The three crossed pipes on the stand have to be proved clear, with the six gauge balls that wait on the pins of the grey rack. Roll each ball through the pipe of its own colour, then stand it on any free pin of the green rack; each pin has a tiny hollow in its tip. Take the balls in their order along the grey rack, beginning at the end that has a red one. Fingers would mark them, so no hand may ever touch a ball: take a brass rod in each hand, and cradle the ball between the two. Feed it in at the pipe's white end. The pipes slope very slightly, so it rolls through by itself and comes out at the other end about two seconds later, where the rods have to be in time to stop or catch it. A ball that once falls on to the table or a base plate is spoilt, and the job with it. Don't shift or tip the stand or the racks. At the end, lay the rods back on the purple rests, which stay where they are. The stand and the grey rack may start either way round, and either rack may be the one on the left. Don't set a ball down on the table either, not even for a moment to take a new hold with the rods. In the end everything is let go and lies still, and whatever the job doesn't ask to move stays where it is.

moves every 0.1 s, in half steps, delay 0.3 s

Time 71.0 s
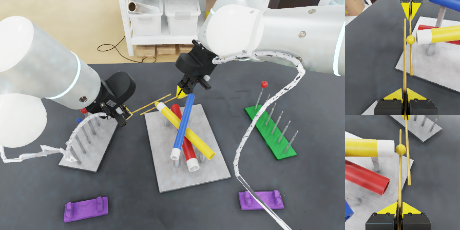C548 R506632388454587485444485582003e603540298 L469628366531587538556516419003e371524268

L548480445
L550494438496502498497
L549496436496502498497
L547496440496502498497
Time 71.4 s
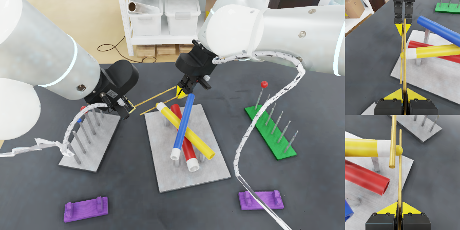C548 R506632388454587485444485582003e603540298 L474618360532587537557514419003e371519263

L549496439496504498497
L549496439498504497497
L549496436498502497497
L549500436496502498497
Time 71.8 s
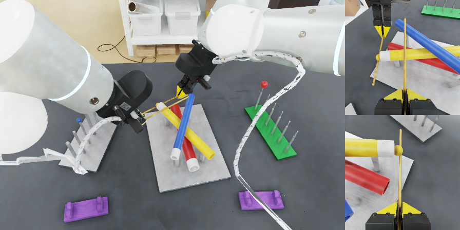C548 R506632388454587485444485582003e603540298 L483618349533588534557510419003e373516262

L549498436496504498497
L550500438496504498497
L549500436496504498497
L551500435498504497497
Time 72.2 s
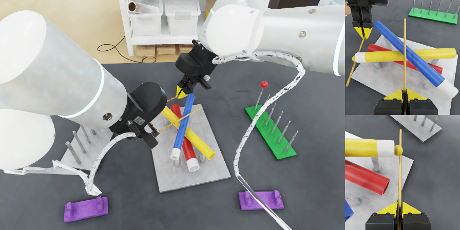C548 R506632388454587485444485582003e603540298 L492617338535588532558507419003e376514262

L549500436498504497497
L547502437496504498497
L546504439
L539516449497504500497
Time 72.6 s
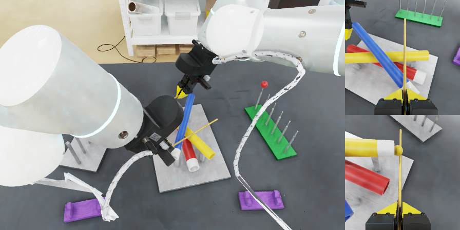C548 R506632388454587485444485582003e603540298 L501617328537588530558503418003e379512262

L531526458
L516540475497502500497
L509542485
L503540490
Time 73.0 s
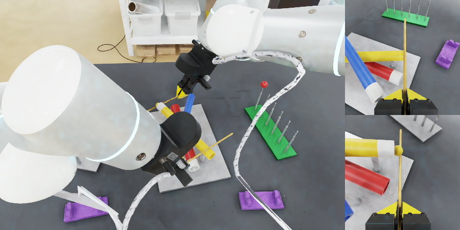C548 R506632388454587485444485582003e603540298 L508619318538588528557501418003e384511264

L500526497
L498520501
L500518503
L500518503
